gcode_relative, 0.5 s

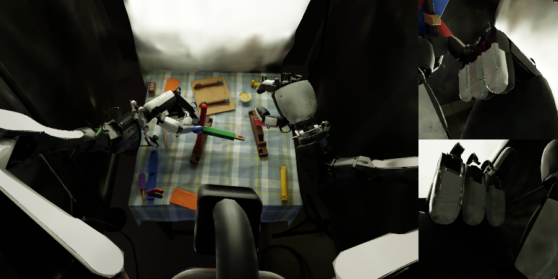R 437 -99 199, 29 90 -34, -68 -6 -74, 31, tips 45 101 68, 46 43 73, 24 75 6, 38 73 -9, 50 73 -26. L 426 78 98, -24 -97 7, 97 -24 4, 16, tips 39 -93 70, 39 -50 72, 23 -73 11, 38 -73 -4, 48 -73 -18. Camera -12 25 755, 50 1 -86, 3 -100 1

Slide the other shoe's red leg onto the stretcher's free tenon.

T1 G91 G1 X4.9 Y-5.5 Z-8.1 A-9.9 B-7.2 C17.3 S36.6
T2 G91 G1 X0.0 Y0.0 Z0.0 A0.0 B0.0 C0.0 S0.0
